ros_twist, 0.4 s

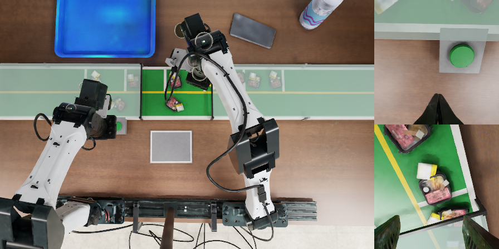R 417 -71 107, 2 0 -100, 94 -33 2, 53. L 245 213 91, -2 0 -100, 2 -100 0, 0. Camera 157 -17 998, 12 -2 -99, 2 -100 2

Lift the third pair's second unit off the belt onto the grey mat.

right_twist: {linear: {x: -0.001, y: -0.006, z: -0.055}, angular: {x: -0.03, y: 0.08, z: 0.61}}
right_gripper: {position: 0.050}
left_twist: {linear: {x: 0.000, y: 0.000, z: 0.000}, angular: {x: 0.00, y: 0.00, z: 0.00}}
left_gripper: {position: 0.000}
